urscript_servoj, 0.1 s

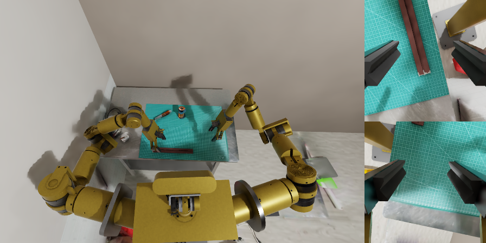R joints -39 67 72 -91 54 125 -50, 417 -201 153, -4 25 -97, 99 13 0, 61. L joints 17 80 -29 -89 -78 101 21, 363 116 147, -9 -25 -96, -95 32 0, 73. Camera -123 11 1252, 51 -2 -86, -4 -100 0
servoj([-0.6848, 1.1719, 1.2540, -1.5892, 0.9444, 2.1743, -0.8707]) # right
rq_move(85) # right
servoj([0.2887, 1.3928, -0.5006, -1.5548, -1.3559, 1.7695, 0.3645]) # left
rq_move(50) # left

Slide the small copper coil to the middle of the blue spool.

rq_move(80) # right
servoj([0.2849, 1.4248, -0.4742, -1.4855, -1.3184, 1.7152, 0.2826]) # left
rq_move(46) # left
